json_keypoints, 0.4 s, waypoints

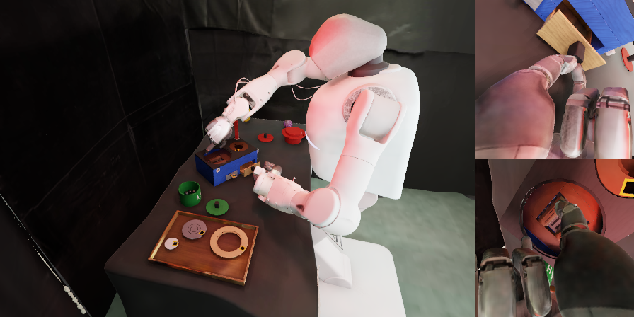R 567 30 130, 41 -29 -86, -60 -80 -2, 59, tips -52 -62 200, -50 -133 201, -24 -78 95, -3 -79 90, 15 -86 80. L 367 21 29, 81 -56 -18, -57 -82 0, 0, tips -39 91 187, -41 97 188, -26 77 97, -6 78 92, 12 85 81. Camera 159 968 784, 24 -78 -58, -95 -30 0
{"right": {"points": [517.1, 63.9, 234.0, 590.4, 61.2, 131.2, 543.3, -1.8, 129.4], "thumb": [-52.0, -61.7, 200.2], "index": [-50.0, -132.6, 200.6], "middle": [-24.3, -77.8, 95.4], "ring": [-2.8, -79.0, 90.2], "little": [14.7, -86.1, 80.1]}, "left": {"points": [269.3, 88.2, 50.2, 361.0, 13.1, 29.0, 372.3, 29.5, 29.0], "thumb": [-38.7, 91.2, 187.4], "index": [-40.6, 96.9, 187.9], "middle": [-26.4, 77.3, 97.4], "ring": [-5.5, 78.5, 91.8], "little": [12.5, 85.1, 81.2]}}

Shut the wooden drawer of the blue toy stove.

{"right": {"points": [516.9, 63.8, 233.8, 590.2, 61.1, 131.1, 543.2, -1.8, 129.2], "ring": [-2.8, -79.1, 90.1]}, "left": {"points": [278.6, 81.5, 50.8, 370.3, 6.2, 30.1, 381.6, 22.7, 30.1], "ring": [-5.6, 78.5, 91.7]}}
